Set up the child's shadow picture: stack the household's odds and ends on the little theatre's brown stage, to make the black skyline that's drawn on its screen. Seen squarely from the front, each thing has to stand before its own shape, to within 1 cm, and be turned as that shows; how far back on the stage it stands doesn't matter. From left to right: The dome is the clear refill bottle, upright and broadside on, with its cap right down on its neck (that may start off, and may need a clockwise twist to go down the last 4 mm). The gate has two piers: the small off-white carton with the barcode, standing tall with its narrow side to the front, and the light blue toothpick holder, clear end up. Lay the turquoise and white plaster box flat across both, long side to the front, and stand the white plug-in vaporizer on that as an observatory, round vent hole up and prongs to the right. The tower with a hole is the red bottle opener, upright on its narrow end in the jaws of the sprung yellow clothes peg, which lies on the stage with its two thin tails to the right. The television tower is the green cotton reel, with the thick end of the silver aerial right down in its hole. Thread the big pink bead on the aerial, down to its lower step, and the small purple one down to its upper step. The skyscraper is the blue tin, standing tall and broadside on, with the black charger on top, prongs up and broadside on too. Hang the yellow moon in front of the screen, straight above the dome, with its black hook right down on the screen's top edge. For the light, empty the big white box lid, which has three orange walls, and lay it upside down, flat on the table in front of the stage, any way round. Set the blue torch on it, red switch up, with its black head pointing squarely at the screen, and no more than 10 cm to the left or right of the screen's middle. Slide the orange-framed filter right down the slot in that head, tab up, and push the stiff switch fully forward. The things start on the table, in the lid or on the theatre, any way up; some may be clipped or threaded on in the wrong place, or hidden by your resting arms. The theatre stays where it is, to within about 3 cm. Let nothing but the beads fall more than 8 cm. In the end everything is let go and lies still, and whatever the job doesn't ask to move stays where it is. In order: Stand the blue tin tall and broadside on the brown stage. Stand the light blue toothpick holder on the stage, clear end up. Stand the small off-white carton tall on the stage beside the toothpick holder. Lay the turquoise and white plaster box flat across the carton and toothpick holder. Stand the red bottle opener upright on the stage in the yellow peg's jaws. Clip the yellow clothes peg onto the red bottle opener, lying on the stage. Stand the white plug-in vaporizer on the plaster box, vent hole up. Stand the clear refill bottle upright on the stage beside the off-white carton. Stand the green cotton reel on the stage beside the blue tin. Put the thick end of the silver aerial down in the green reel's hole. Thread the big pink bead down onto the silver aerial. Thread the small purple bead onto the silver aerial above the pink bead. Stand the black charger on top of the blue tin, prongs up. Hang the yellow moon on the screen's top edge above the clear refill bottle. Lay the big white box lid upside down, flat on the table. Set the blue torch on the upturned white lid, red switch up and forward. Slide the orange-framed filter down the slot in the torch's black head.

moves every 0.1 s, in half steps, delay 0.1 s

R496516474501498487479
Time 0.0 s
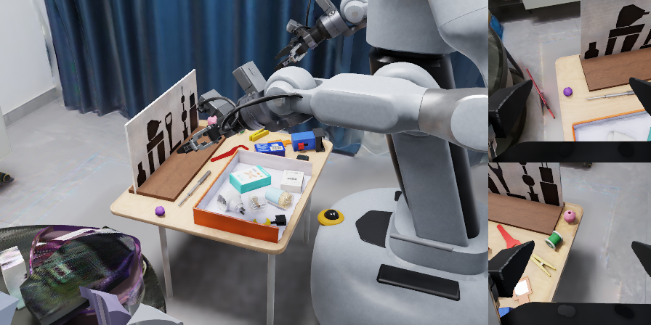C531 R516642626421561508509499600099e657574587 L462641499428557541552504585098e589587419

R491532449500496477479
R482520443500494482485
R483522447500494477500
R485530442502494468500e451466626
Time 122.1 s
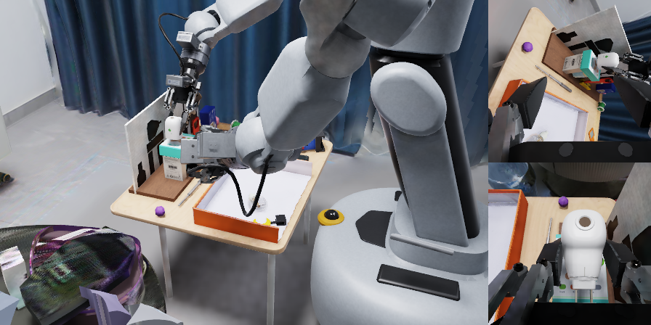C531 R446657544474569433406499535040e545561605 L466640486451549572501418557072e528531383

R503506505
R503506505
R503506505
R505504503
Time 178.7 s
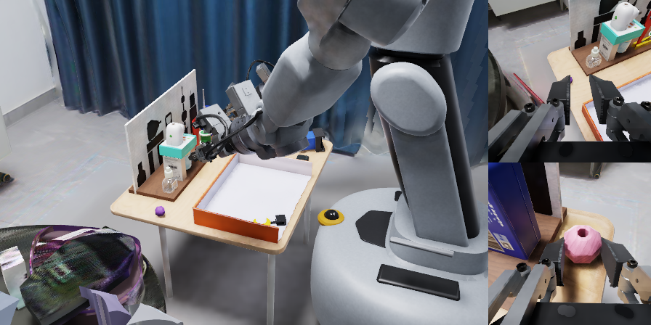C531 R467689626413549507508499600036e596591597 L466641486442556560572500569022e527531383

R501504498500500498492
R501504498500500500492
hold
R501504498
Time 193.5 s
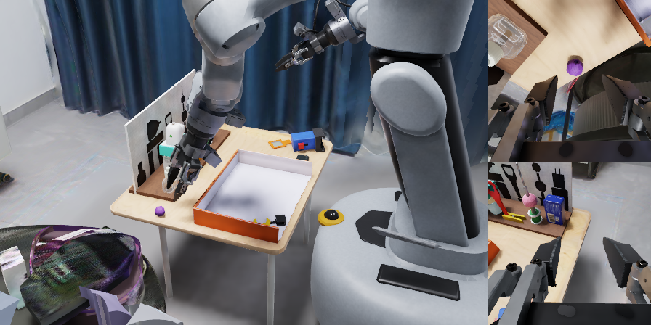C531 R518641620417555507508499600046e659552613 L448678503458591494539512409050e488553438

L487514499488510503500e502514518
L489514497491508504500e507518511
L497516497490508502500
L496514501490510502500
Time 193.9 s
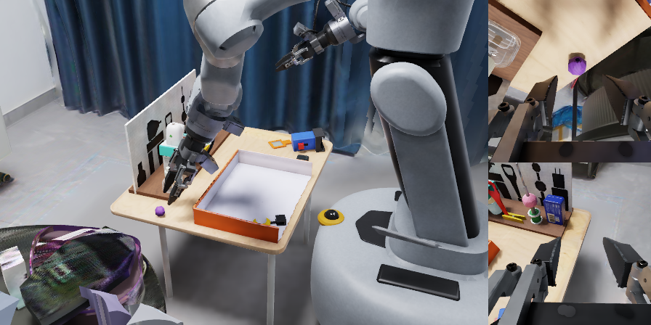C531 R518641620417555507508499600046e659552613 L446681503455589490531505405050e487555443

L494514501490510502500
L494512500492508502500
L496506499
L499502496e505508497
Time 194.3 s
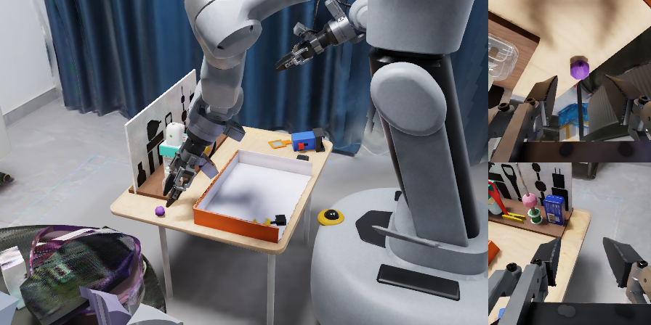C531 R518641620417555507508499600046e659552613 L445683504453587488525500403050e487556447

Le505508497
L504502499
hold
hold
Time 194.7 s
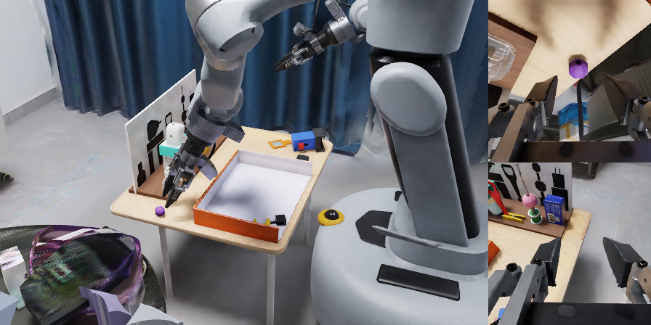C531 R518641620417555507508499600046e659552613 L444683503453587488525500403050e488557446

L496514499
L489522499500498500500
L486522495
L487518497
L491512496
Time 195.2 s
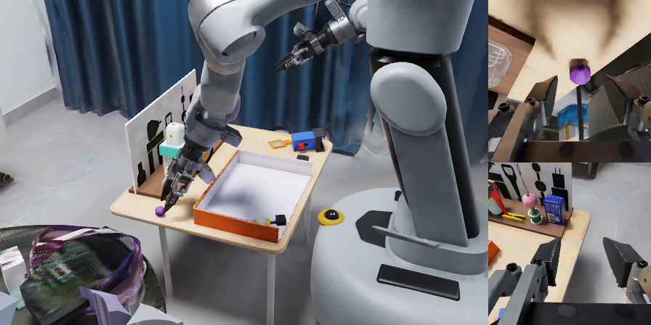C531 R518641620417555507508499600046e659552613 L443687503453587487526500403050e488559448

L493510498
L494512500
L494514500
L497510497
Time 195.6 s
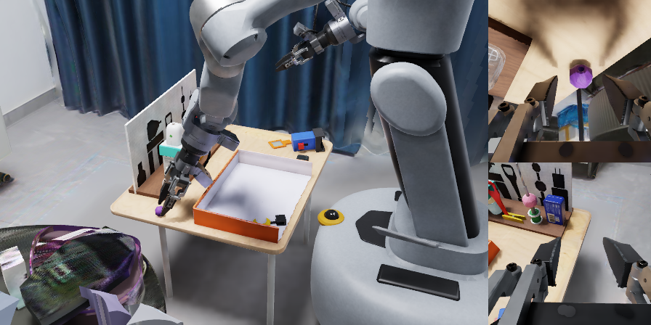C531 R518641620417555507508499600046e659552613 L441689503453587487526500403050e489561449

L496506499e510512498
L496508501e510514498
L497506495500498498492
L497502497498500500492
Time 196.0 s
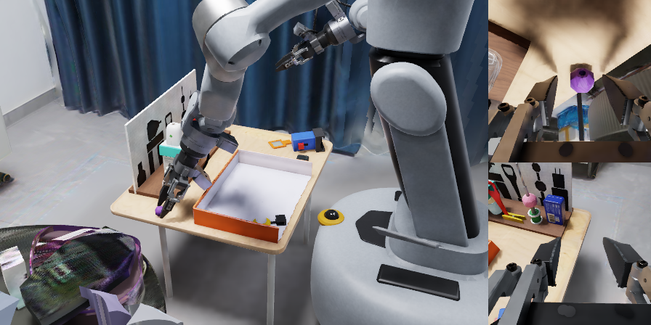C531 R518641620417555507508499600046e659552613 L441690503453587487526500403050e490562449

L498500500500500500484
L500500500500500500484
L500500498500500500484
L500500498500500500484
